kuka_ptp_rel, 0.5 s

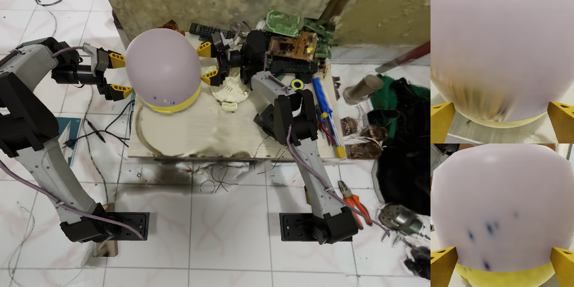R joints 19 174 139 46 -84 14, 520 47 93, -23 97 3, 97 23 -4, 94. L joints 17 142 114 -75 70 104, 470 287 102, 19 -92 -33, -98 -21 1, 94. Camera 91 -4 644, 27 0 -96, 0 -100 0

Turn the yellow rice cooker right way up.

R: PTP_REL {A1 -1.25, A2 -0.44, A3 -1.46, A4 3.04, A5 -1.04, A6 1.92}
R: GRIP(94.0)
L: PTP_REL {A1 1.46, A2 -1.30, A3 -2.49, A4 2.11, A5 -0.61, A6 -1.20}
